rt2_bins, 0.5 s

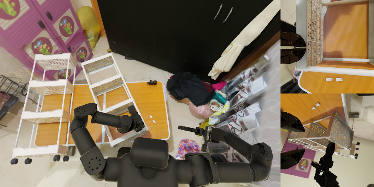R 270 -255 291, 24 94 -26, -16 30 94, 46. L 258 49 215, -10 -5 -99, 45 -89 0, 3. Camera 46 45 1427, 39 0 -92, 3 -100 1

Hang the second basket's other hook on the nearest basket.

0 128 128 128 128 128 128 142 128 127 128 128 128 128 216
